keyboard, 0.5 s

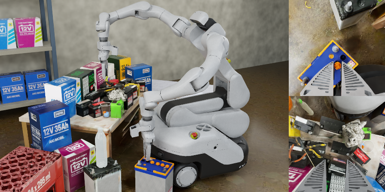R -269 626 2122, 0 100 0, -10 0 -99, 60. L 15 959 1605, 0 100 0, -28 0 96, 21. Camera 861, 0 34 94, 100 0 0

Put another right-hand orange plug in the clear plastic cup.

L> r10 x6
